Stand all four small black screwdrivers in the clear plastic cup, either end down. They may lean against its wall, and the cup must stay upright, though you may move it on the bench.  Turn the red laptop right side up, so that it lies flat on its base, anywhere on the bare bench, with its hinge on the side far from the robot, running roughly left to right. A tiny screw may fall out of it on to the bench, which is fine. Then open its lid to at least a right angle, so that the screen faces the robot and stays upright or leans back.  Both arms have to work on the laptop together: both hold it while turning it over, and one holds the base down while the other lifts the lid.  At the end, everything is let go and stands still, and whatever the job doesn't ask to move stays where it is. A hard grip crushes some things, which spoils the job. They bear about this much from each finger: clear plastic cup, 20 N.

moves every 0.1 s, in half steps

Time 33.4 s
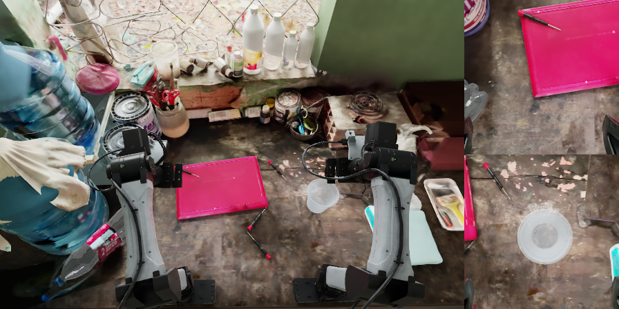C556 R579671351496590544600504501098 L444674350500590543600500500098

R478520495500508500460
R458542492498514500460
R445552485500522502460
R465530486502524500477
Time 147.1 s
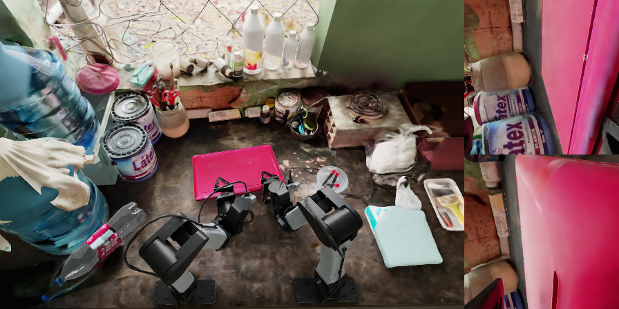C556 R529734383477539589507592461053 L485722367476531592505595469089

R489460509506496504486 L489508475492500498468
R487458511508496504493 L488510469492500498484
R489450517512496505484 L480522471490502497500
R491442521516498505484 L478536473486508499500
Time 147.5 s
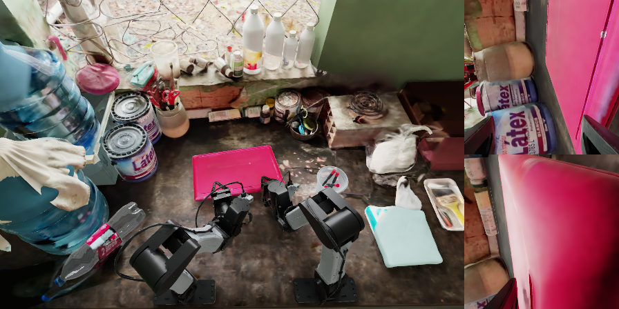C556 R529737381476545586508589455034 L481719364472530591506595471065

R489436523520498507492 L479530481488508497500
R489434523520498507500 L485528485488510497500
R489434523520498507500 L497530490486512499500
R489436523520498507469 L500532492486514499500
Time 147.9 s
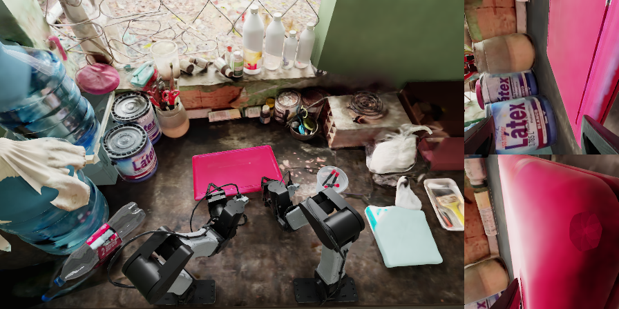C556 R529735382476543587507590457028 L476718362470529591508596472065

R489440521518498507470 L498532494486514499500
R489468513510498503476 L496532494486514499500
R496508502498498500482 L496530496486516499500
R494508500498498500482 L500530496486516499500
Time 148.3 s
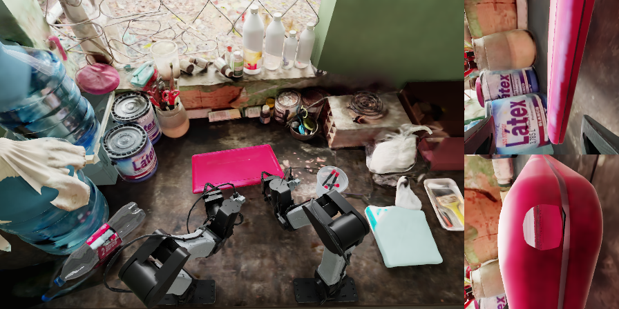C556 R528728384476536590505593464019 L473717363470529591507596472065

R494510500498498500482 L506534494486516499500
R494508500 L512534495486516499500
R494510500 L514534495486516497500
R494510500 L512534495486514497500
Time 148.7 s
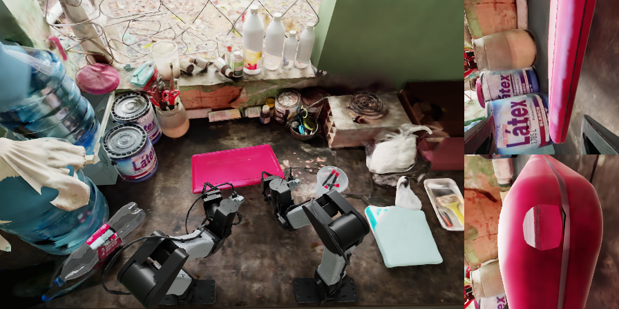C556 R528728384476536590505593464019 L473717363470529591507596472065

R494508500 L514534493486514497500
R496508500 L514534493486514497500
R498508502 L512532495488512499500
R498508502 L510522497490510497500
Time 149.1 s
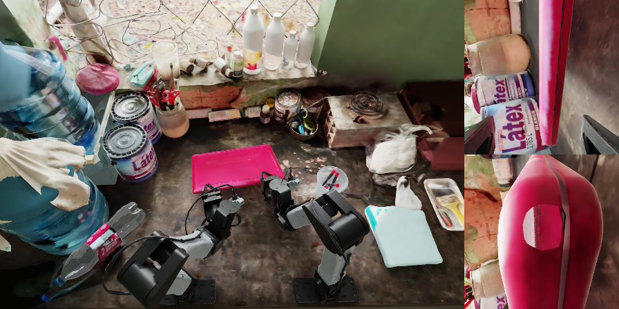C556 R528728384476536590505593464019 L474720362474533591506594468065

R498508502 L508516498494506498500
R498508500 L506510498496504498500
R498506500 L504506500
R500506500
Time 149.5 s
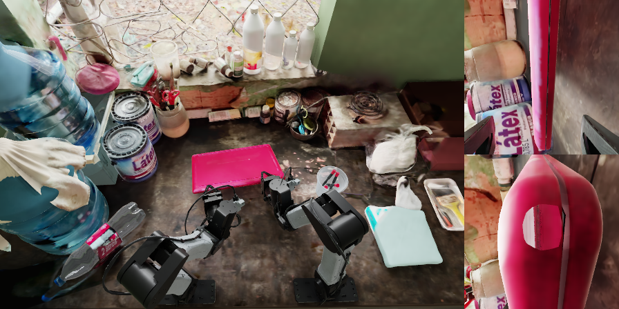C556 R528728384476536590505593464019 L475721362477535591506594466065

R500506500
R500506500
R500506500
R500506500
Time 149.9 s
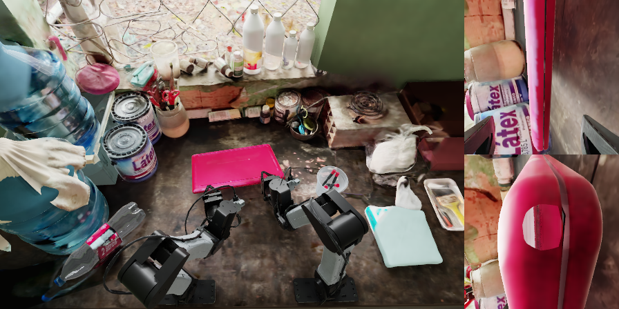C556 R528728384476536590505593464019 L475722362477535591506594465065

R498506498
R498506498
R500506498
R500506498 L491506523504502502500
R500506498 L481512547506504502500
R500506498 L479526555500506508491
R500506498 L489532551493508510491
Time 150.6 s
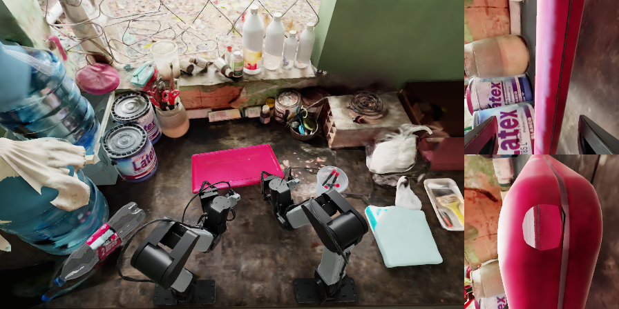C556 R528728385476536590505593464019 L470724368474532591509595470059

R500506498 L499524554494510508487
R500506498 L504510562498510504491
R500506498 L509496551502510502460
R500506498 L514490533502508500460
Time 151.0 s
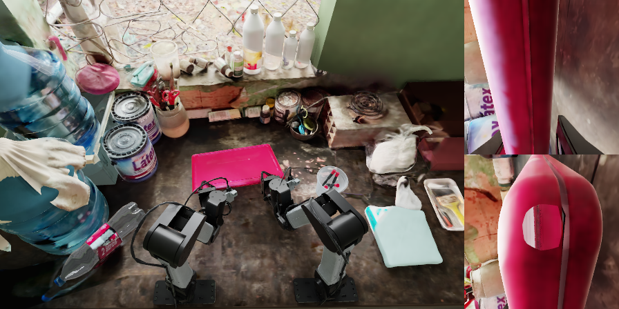C556 R528728385476536590505593464019 L468728374474533591506594467024

R500506498 L515488521502508500471
R500504498 L515492517502508500482
R500504498 L515492517502508500482
R500504498 L515492517500508500482
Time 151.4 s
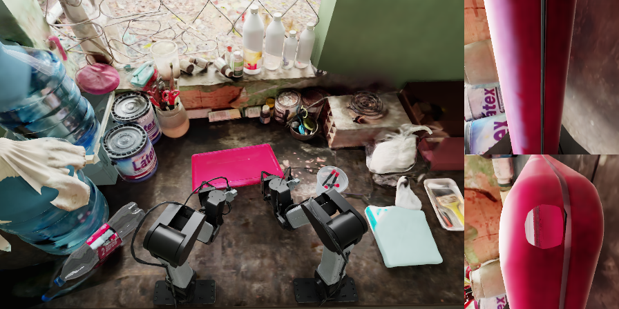C556 R528729385476536590505593464019 L468728375474533591506594467019

R500504496 L515492515500506500490
R500504496 L515492515502506500490
R500504496 L515490513502506500490
R500504496 L515492513502506500490
R504488492500498494490 L519488509502506494490
R509472490501498488490 L524484503505504488490
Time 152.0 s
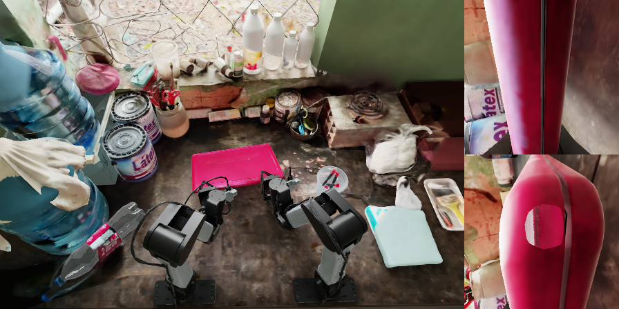C556 R528728385476537590506593464019 L468728375475533591506594467018

R513442489503496482490 L530470500507502480490
R515414487508494474490 L532458494508500472490
R515392491514492469490 L533448492512496467490
R508402496518490473490 L526452498514496471490
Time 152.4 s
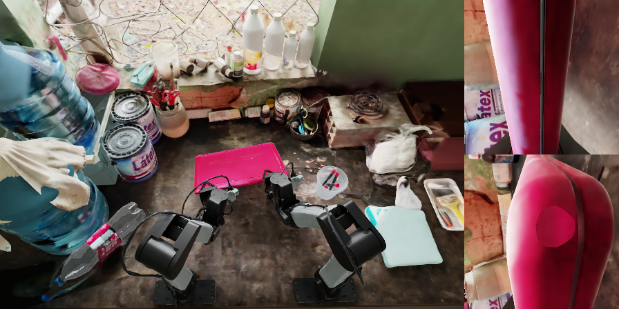C556 R531722383479543588514590459019 L471726373477537590513593465019

R506396498520488471490 L528450498516494467490
R504384498522486467490 L532446494516492465490
R504368496524486463490 L537440492518492459490
R502362496524484459490 L539436492521490457490
